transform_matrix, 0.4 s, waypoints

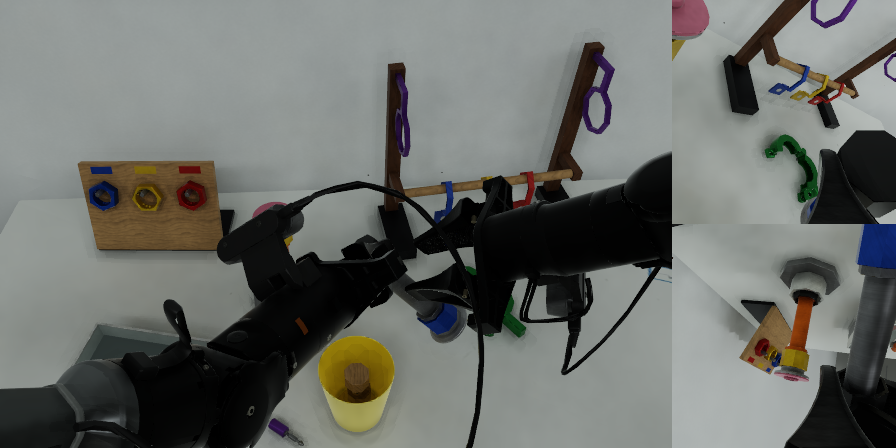R 351 -40 169, 31 70 -64, -95 24 -20, 44. L 360 14 173, 79 -50 -35, -16 -72 67, 33. Camera 10 33 579, 70 2 -71, -1 -100 -4
right matrix: -0.015 -0.950 0.313 0.351 -0.667 0.243 0.704 -0.040 -0.745 -0.199 -0.637 0.169; gripper: 0.044
left matrix: 0.593 -0.161 0.789 0.360 0.475 -0.721 -0.505 0.014 0.650 0.674 -0.351 0.173; gripper: 0.033

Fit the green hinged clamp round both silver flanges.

right matrix: 0.385 -0.799 0.463 0.345 -0.871 -0.149 0.468 -0.084 -0.305 -0.583 -0.753 0.143; gripper: 0.039
left matrix: 0.586 -0.167 0.793 0.360 0.481 -0.715 -0.507 0.014 0.652 0.678 -0.339 0.174; gripper: 0.000
